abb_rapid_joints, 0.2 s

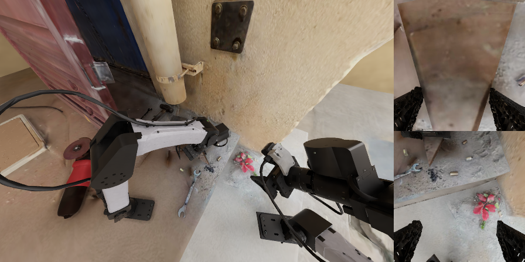R joints 30 40 43 -57 -10 -14, 159 -189 466, 41 44 -80, 73 -68 0, 93. L joints -52 118 86 -62 -24 -100, 279 70 345, 28 31 -91, 73 -69 -1, 83. Camera 24 6 865, 58 10 -81, 10 -99 -5
T_ROB_R: MoveAbsJ [29.9,40.1,43.1,-57.3,-10.3,-14.3], vmax, fine, tool0;
T_ROB_R: g_MoveTo 93.2;
T_ROB_L: MoveAbsJ [-52.0,118.1,85.9,-62.5,-24.1,-100.2], vmax, fine, tool0;
T_ROB_L: g_MoveTo 82.7;

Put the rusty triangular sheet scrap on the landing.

T_ROB_R: MoveAbsJ [29.8,40.3,43.6,-57.3,-10.3,-14.4], vmax, fine, tool0;
T_ROB_R: g_MoveTo 94.0;
T_ROB_L: MoveAbsJ [-51.9,121.8,82.8,-57.6,-24.1,-100.7], vmax, fine, tool0;
T_ROB_L: g_MoveTo 41.6;
